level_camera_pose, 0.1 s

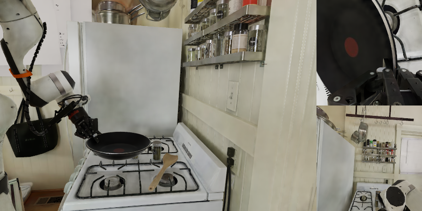R -270 307 773, 60 78 -18, -76 62 17, 5. Camera 438, 1 18 98, 100 -3 0
R433577443560578482424562517005

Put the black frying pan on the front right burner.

R429579436561578483425563521000
